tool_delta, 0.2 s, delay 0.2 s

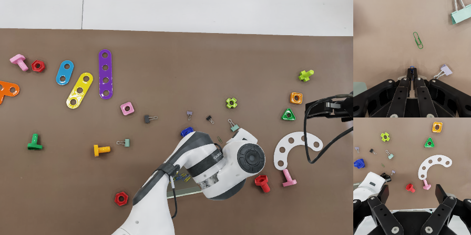R 372 537 86, -1 100 -2, 100 1 -8, 87. L 190 871 -12, 1 100 0, 99 -1 13, 7. Camera 883, 3 99 15, 100 -3 0

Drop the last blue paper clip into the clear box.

R500500500500500500501 L496493475500500500494
